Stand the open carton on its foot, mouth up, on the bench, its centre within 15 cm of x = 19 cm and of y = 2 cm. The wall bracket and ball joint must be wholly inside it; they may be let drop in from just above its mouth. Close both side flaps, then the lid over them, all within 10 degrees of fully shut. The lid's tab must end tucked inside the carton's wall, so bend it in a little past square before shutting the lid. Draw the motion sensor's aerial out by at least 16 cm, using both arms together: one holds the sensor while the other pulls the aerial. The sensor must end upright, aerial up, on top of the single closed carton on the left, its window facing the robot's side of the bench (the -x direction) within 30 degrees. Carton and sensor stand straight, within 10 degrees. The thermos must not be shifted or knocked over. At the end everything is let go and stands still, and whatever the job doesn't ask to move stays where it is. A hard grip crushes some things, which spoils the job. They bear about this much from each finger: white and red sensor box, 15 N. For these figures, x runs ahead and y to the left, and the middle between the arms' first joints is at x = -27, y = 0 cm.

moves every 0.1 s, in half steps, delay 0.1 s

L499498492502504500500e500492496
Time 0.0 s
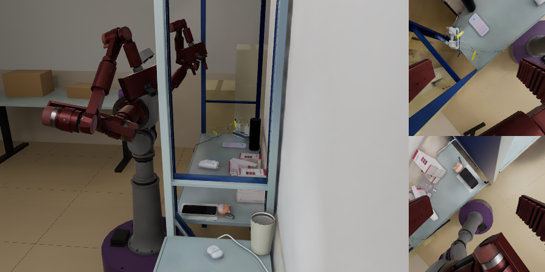C520 R453597584529596499428521434092e403586526 L497597815532595496428522435092e466589880

L497488472510516495500e495466488
L497478450519528490500e484434478
L493474434529538487500e470408465
L488474429535542486500e451392457
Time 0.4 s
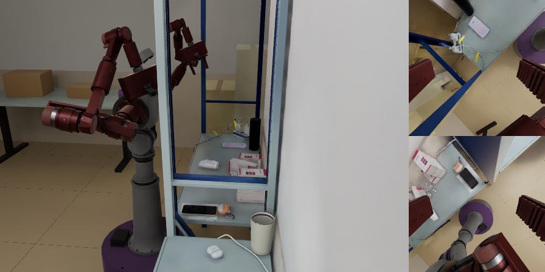C520 R453596584529596499428521434092e403586526 L497594808536593501420531449092e463580876

L485476433539540488500e428384449
L482478444539536488500e408388443
L485484455537530490500e393402443
L487490473535522492500e389420443
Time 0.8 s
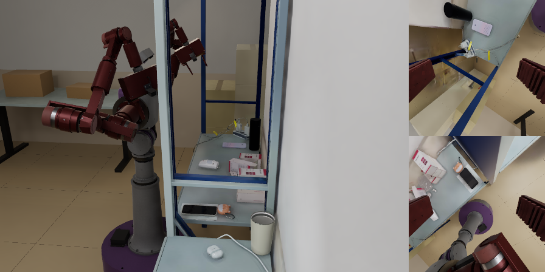C520 R453596584529596499428521434092e403586526 L495590794545588514413547486092e448558866

L488492485527516493500e396442451
L491492493519512494500e414464463
L494492499512506495500e445480478
L496496498e479494490
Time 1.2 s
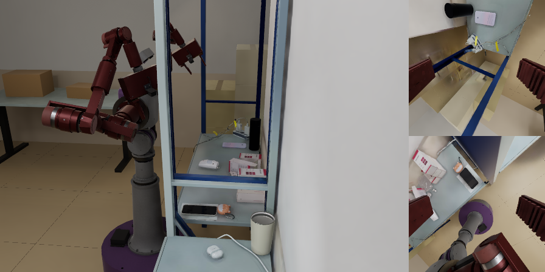C520 R453596584529596499428521434092e403586526 L493589791551582524414551505092e430546857

L496498498
hold
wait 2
L502500496500502502500e504498498
L511502489503506506500e517492490
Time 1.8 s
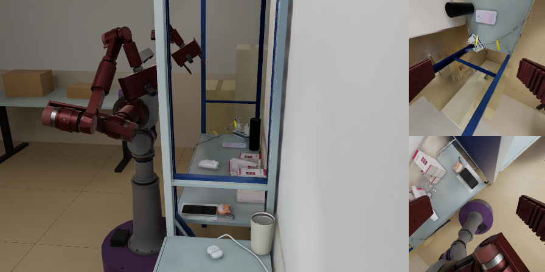C520 R453596584529596499428521434092e403586526 L493589791552582525415552507092e428545856

L522508482507512511500e534486480
L533512470512518517500e551480468
L544518461514522521500e568478459
L555528452515528527500e585480451
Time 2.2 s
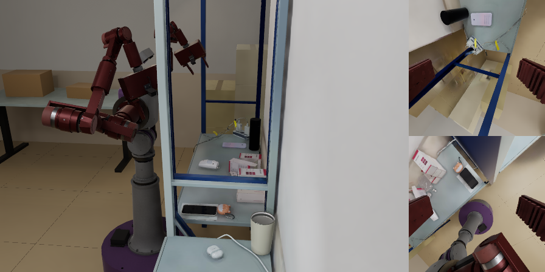C520 R453596584529596499428521434092e403586526 L498590786546585525412542520092e436542851

L562540441515534531500e601486443
L567554433516538533500e614496436
L570570424514542537500e625508428
L570588416512544541500e637524423
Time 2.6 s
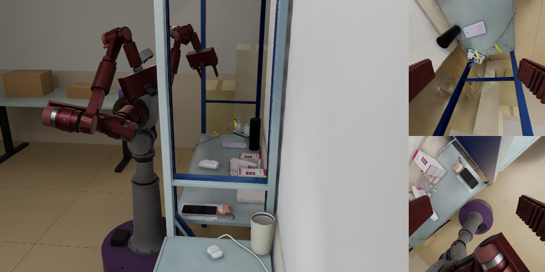C520 R453596584529596499428521434092e403586526 L512599773532591524414518548092e458541838

L565604411511548543500e642542419
L556616406509552543500e640560415
L546634403505552544500e638582413
L532646400501552546500e630600414
